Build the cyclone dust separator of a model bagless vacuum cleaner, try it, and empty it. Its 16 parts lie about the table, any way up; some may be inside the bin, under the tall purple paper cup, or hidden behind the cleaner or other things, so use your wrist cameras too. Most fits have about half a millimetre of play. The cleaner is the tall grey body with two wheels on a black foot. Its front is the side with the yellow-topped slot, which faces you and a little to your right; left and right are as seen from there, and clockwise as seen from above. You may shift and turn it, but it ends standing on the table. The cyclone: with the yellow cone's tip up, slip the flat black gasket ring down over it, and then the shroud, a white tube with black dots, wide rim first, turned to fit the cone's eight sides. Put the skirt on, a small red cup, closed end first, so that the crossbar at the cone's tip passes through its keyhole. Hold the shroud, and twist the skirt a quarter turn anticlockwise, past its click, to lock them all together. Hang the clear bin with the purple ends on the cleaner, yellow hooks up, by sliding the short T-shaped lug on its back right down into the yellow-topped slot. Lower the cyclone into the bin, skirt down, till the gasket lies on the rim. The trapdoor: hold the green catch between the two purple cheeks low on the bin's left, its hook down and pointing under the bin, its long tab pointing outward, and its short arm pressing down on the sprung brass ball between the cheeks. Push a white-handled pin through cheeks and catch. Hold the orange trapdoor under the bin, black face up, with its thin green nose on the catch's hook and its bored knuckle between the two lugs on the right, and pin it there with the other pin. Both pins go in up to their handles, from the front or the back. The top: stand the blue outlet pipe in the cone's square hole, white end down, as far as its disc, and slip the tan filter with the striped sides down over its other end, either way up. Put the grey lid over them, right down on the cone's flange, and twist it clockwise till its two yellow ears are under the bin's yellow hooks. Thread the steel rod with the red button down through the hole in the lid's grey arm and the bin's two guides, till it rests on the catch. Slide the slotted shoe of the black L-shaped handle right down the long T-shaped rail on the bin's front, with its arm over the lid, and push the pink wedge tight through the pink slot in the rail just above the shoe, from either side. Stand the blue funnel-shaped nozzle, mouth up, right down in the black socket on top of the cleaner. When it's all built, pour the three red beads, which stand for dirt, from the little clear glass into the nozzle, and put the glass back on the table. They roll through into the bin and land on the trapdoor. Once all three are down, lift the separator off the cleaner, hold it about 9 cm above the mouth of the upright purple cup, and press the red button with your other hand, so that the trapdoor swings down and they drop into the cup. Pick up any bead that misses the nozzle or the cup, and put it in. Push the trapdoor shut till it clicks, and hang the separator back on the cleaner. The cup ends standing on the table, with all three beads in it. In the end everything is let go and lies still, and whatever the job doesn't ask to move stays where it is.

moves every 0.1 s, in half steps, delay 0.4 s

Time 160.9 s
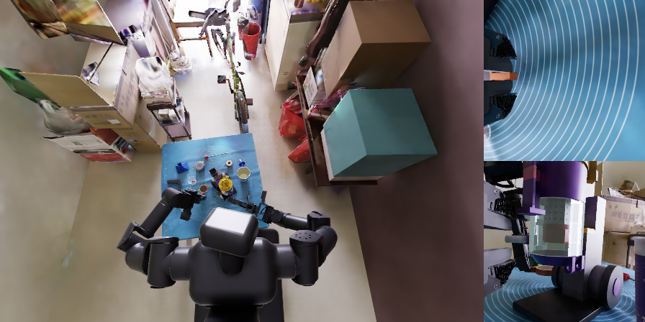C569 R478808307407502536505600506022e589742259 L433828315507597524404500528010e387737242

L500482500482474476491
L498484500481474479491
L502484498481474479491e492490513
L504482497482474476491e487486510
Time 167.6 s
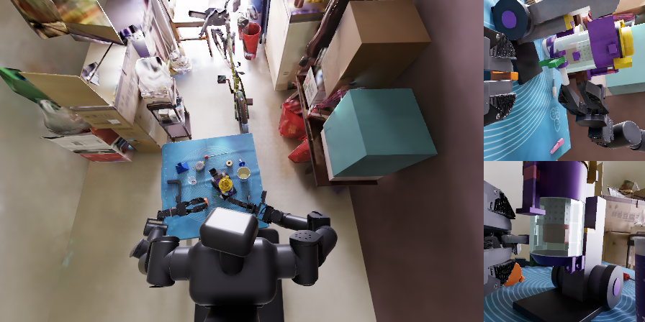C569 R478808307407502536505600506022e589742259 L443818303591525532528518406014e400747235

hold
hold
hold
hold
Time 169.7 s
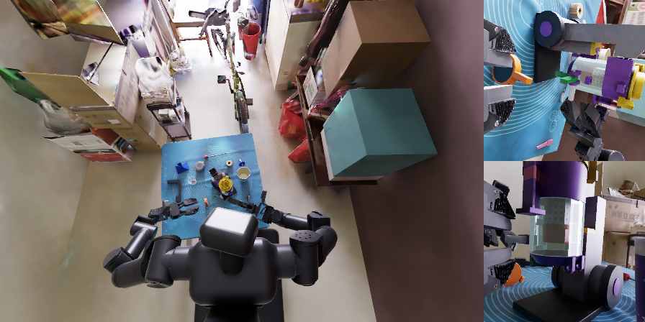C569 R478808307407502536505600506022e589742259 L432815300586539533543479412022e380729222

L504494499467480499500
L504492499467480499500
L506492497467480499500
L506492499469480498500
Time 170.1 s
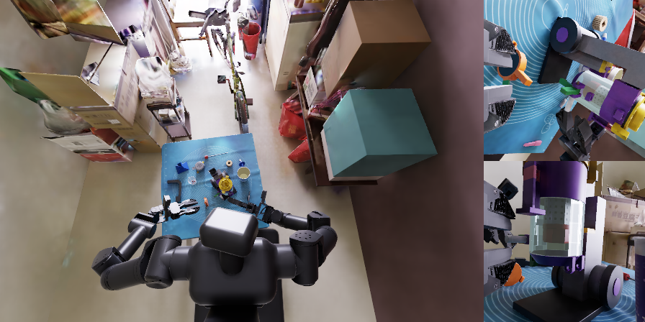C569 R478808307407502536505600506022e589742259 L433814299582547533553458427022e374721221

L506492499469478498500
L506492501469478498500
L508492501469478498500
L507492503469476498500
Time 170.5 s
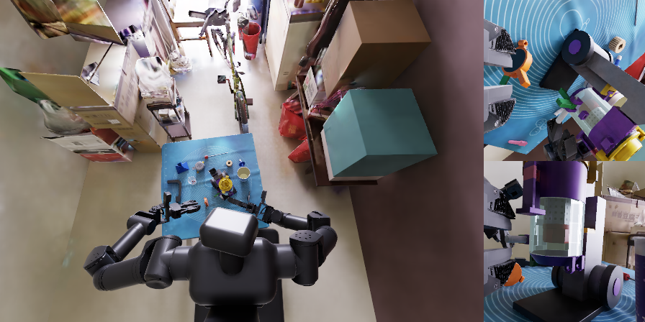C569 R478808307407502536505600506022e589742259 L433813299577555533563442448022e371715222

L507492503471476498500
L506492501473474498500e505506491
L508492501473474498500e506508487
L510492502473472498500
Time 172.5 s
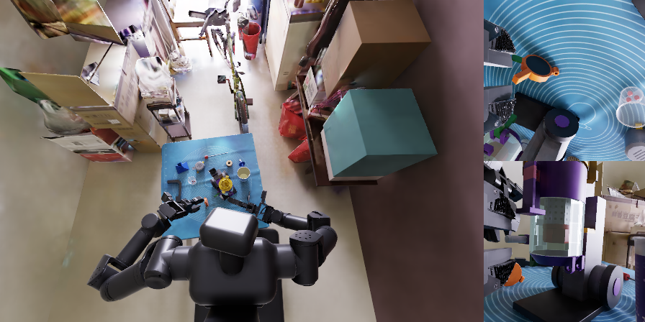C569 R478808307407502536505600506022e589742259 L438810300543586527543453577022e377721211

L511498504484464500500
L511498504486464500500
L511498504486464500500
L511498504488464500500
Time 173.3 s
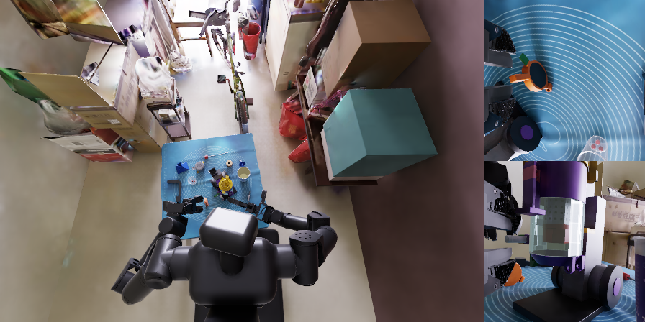C569 R478808307407502536505600506022e589742259 L439810300527593524497476597022e393736205

L509498505500494498500
hold
hold
hold
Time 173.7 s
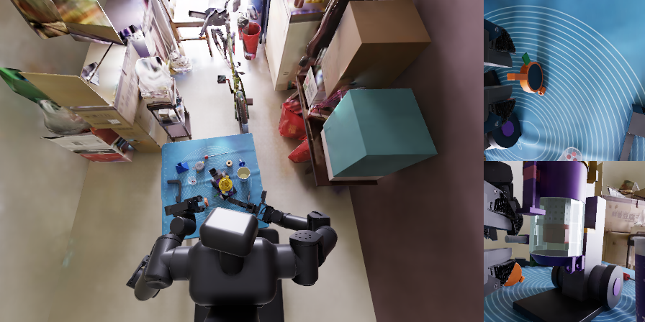C569 R478808307407502536505600506022e589742259 L440810300520596522474484595022e402743207

hold
L505516503
L507530505
L507524503
L507520503
L507520507
L509522503
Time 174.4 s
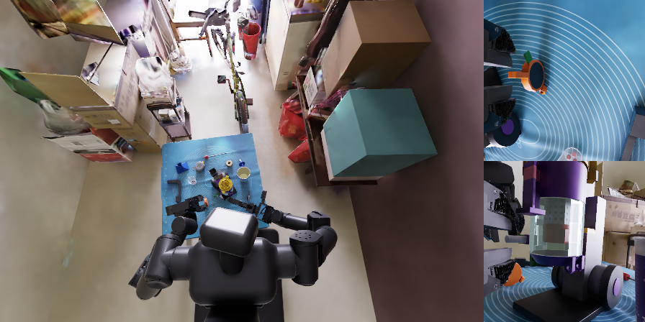C569 R478808307407502536505600506022e589742259 L440812301520595523472483595022e404744207

L507514503
L504512501e493500507
L503512504e493500509
L500512502
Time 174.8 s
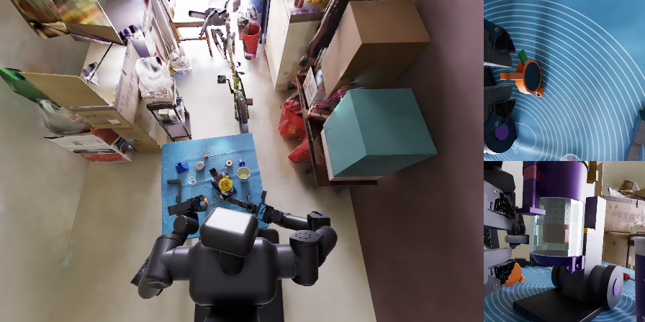C569 R478808307407502536505600506022e589742259 L441816302520595522472484595022e405745208

L502508502
L503508504
L505510503
L504510501
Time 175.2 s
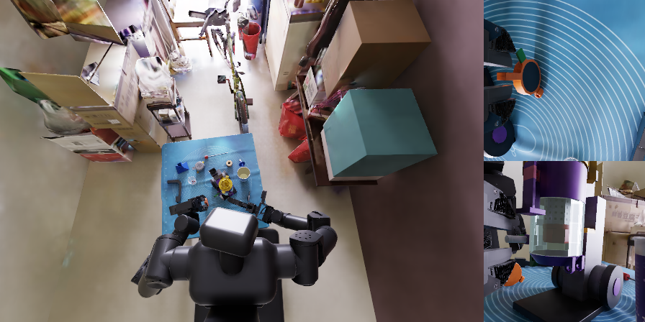C569 R478808307407502536505600506022e589742259 L442819302520595522472484595022e405745209

L504506501
hold
L502500502502500502477
L502500500500500502477
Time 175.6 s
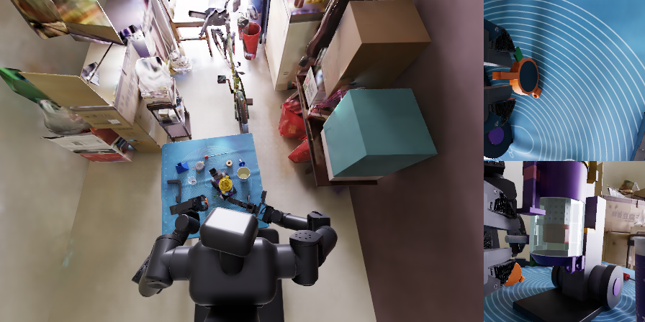C569 R478808307407502536505600506022e589742259 L442821303520595522472484595022e406746210

L502502498500500500484
L500502500500500500491
L500500500500500500491
L500500500500500500491
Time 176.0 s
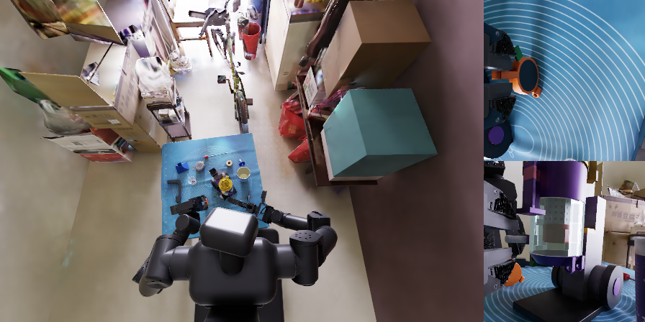C569 R478808307407502536505600506022e589742259 L442821303520595523473483595013e406746210

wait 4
R510496499502506486500
R519492495504512471500
R525484490506514471500
R523484489506512471500
R524490486505512469500
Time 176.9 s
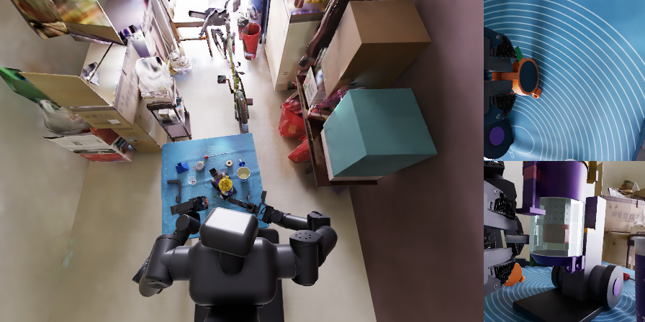C569 R478809307407505537507600506022e590741259 L443821303520595523473483595010e406746210

R524492484505514469500
R524498482505514469500
R526502482506512471500
R528504484505514469507
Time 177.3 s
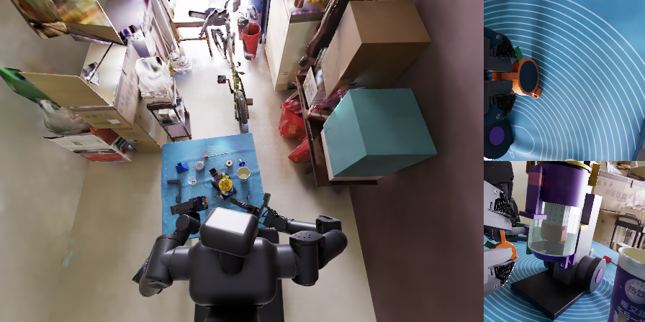C569 R484808306415525546532594509022e599736254 L443821303520595523473483595010e406746210

R530508483505514467507
R526508482503514469508
R528512484503514469505
R524512484505514469506
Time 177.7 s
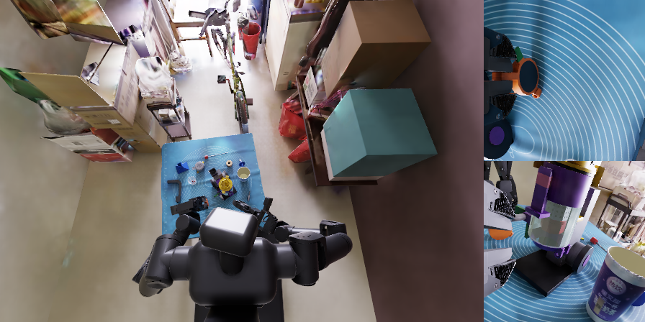C569 R490808304428541556555583509023e603734250 L443821303520595523473483595010e406746210

R524516486505514469500
R523518489505512469500
R525520490505512467500
R523524493505514467500
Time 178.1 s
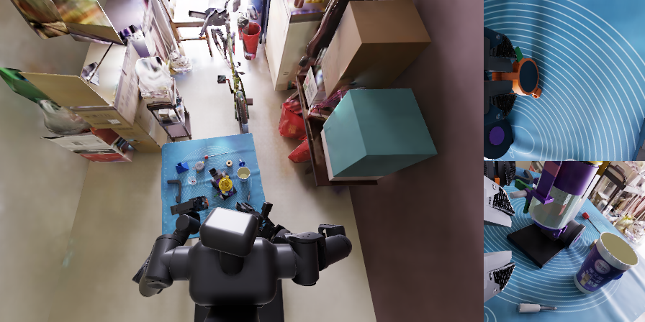C569 R496811301447554565575566506031e602735247 L443821303520595523473483595010e406746210

R521526495505514467500
R520528499505514467500
R519528503505514467500
R517532506505512469500
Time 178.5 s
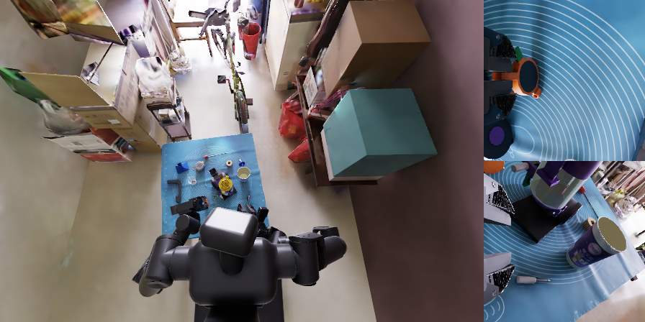C569 R502814300468562572589546500034e597740246 L443821303520595523473483595010e406746210

R513530508504510471500
R511524506503508477500
R507518507504506485500
R507518507504506487500e476514475
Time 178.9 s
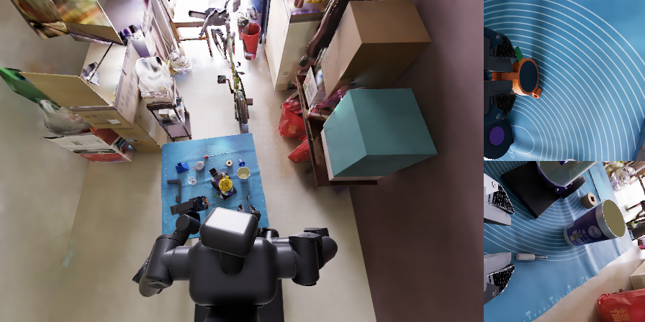C569 R506819299491564577597524492034e588746245 L443821303520595523473483595010e406746210

R507518505502504488500e477512471
R507518503500506488500
R507514507502506488500
R505514507502504488500
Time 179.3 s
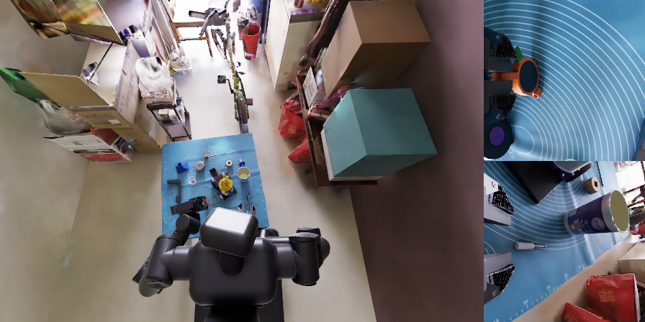C569 R507823301504562579599510487034e581750245 L443821303520595523473483595010e406746210

R507510503501502492500e487506482
R503504504e495502481
R504502499
hold
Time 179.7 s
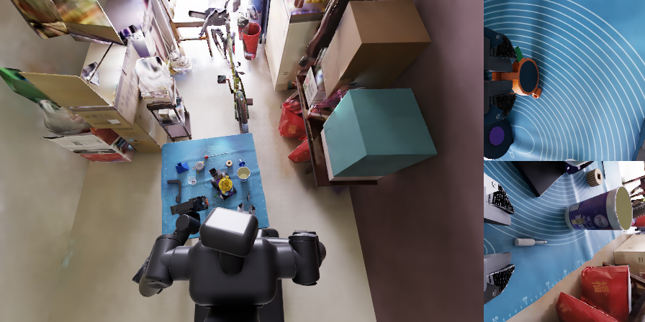C569 R508826302512560579599502484034e576752241 L443821303520595523473483595010e406746210

hold
hold
hold
R504510512
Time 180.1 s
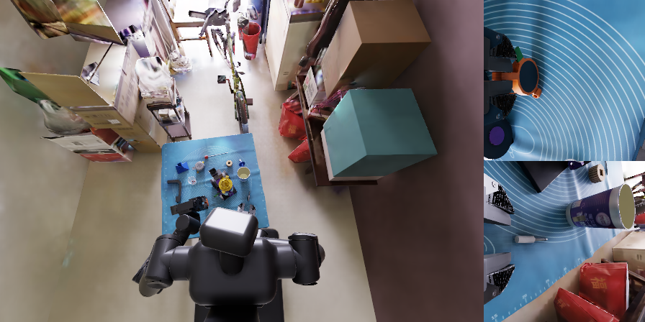C569 R508827302514560579599500483034e575753239 L443821303520595523473483595010e406746210

R504520524
R505514521500502500500
R505510521e490504487
R503512520e487504484
R508516515500504500500
R504510512
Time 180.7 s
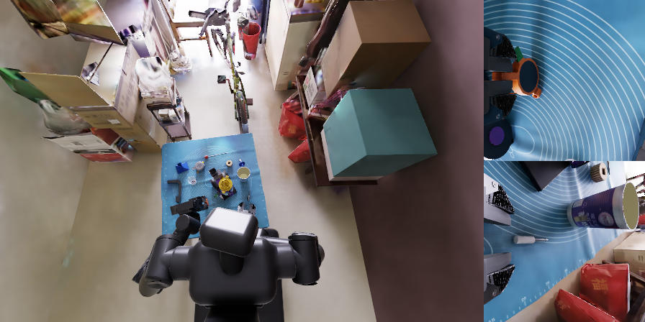C569 R509829304514560579599500483034e574753239 L443821303520595523473483595010e406746210

R501508510
R502508512
R504506512
R502506514e493502491
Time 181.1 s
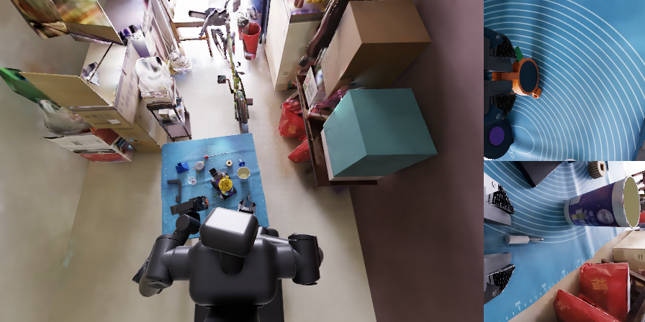C569 R509831308514559579598500482034e572753238 L443821303520595523473483595010e406746210

R502508514e491502491
R505508505
R502504502
hold
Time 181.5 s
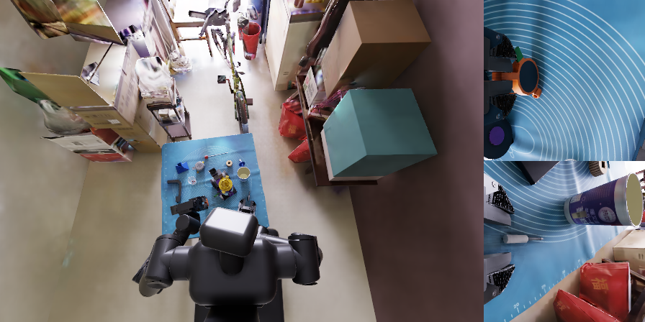C569 R510833310514559579598500482034e572754238 L443821303520595523473483595010e406746210

R500502500498500500465
R500502500498500500465
R500500502500500500474
R502502502500502498490
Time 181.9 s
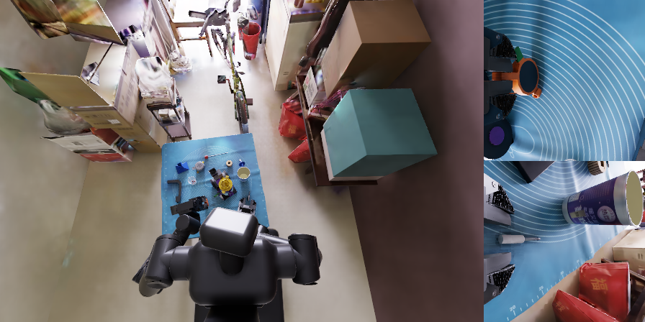C569 R510834311514559579598501482034e571754237 L443821303520595523473483595010e406746210

R502502502500502498490
R502502502500500500490
R504502501
R504502501
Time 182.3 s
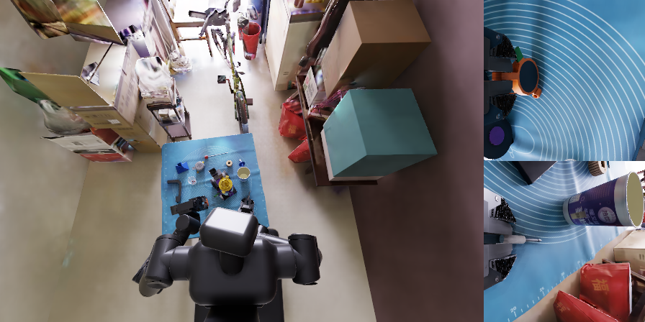C569 R510834311514560579598501482010e571754237 L443821303520595523473483595010e406746210

hold
hold
hold
hold
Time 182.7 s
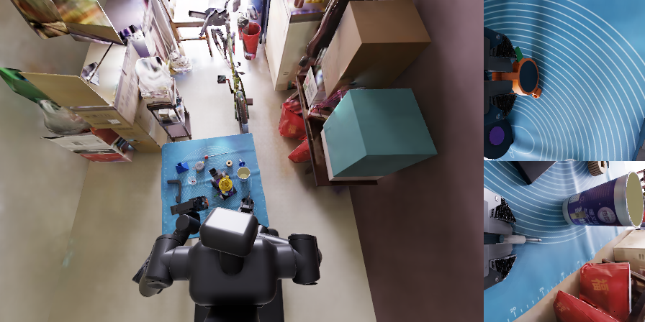C569 R510834311514560579598501482010e571754237 L443821303520595523473483595010e406746210

R502488500 L500486500
R502472500 L500470500
R496462501 L500462502
R492460501 L500462500
R492466501499496508490 L500466500503508508491
R492470501499492518490e538486486 L500472500508514515491
R492476501500486526490e550480482 L508478499513522520491
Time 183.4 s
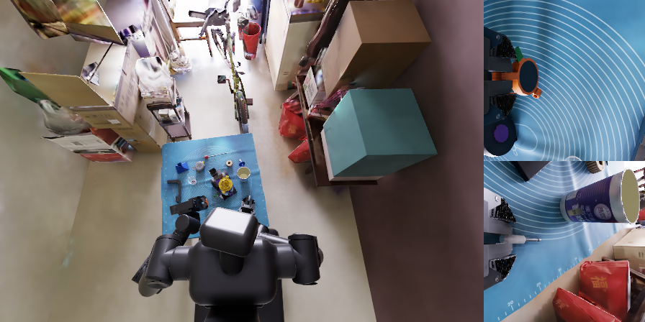C569 R511831311515560579598500481010e573753238 L443817303520595523473483595010e405746210

R491482497497486533490 L513484494513526522491e473488508
R491484497497486535490 L521490489514528524491
R488482500497484535490 L523492491514528524491
R487486496497484533490 L530496487514528524490
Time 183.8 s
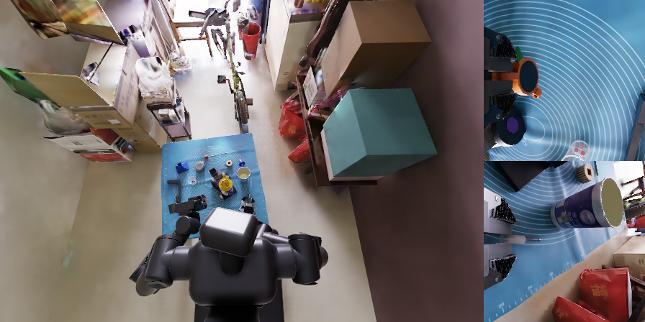C569 R510825311506561579599508486010e580751237 L442811303514596526481477595010e403744211

R486482498499486533490 L530498485514528526490
R483486496497484533490 L536504481512528525491
R484486498497484535490 L538506480514526524491
R486486502499486535490 L541508480514526524491
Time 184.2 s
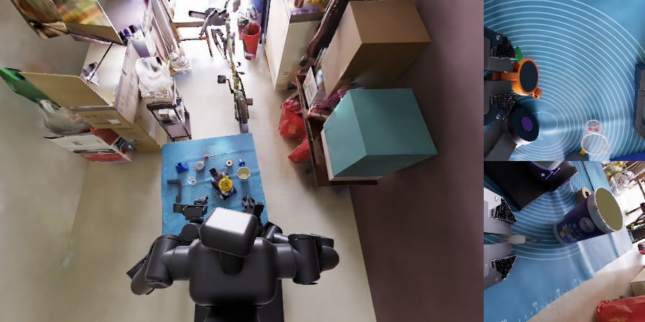C569 R508823311481562576595532497010e591745236 L445809302502594534504466594010e400743211

R484488502499486533490 L543512477512528525491
R486494500497484531490 L543514477512528525491
R484492502498484531490 L545514479514526524491e535506475
R487492506498484531490 L547516479514526524491e538506472
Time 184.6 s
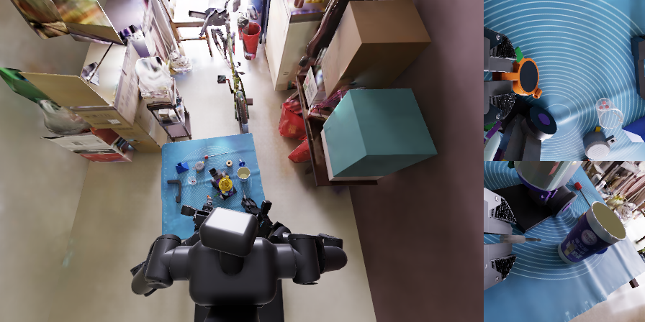C569 R504820310457556570583556506010e598740236 L451809299492589544529459587010e402743210

R486494504497484533490 L547520475512526525491
R489496508499484533490 L545518477514528524491
R487498508498484531490 L547518479514528524491
R485498508497484531490 L546520481512526527491
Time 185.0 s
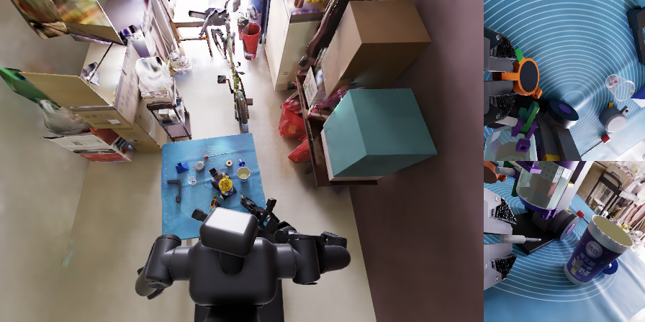C569 R500818309436544563565575513010e600738238 L460811296485582556552459575010e407745207

R487498510497484533490 L546518483514526526491
R490500514498484531490 L542516486514528524491e529506492
R492502513498486531490 L542518486514528524491e527504492
R496502511498492516490 L536520486514526524491
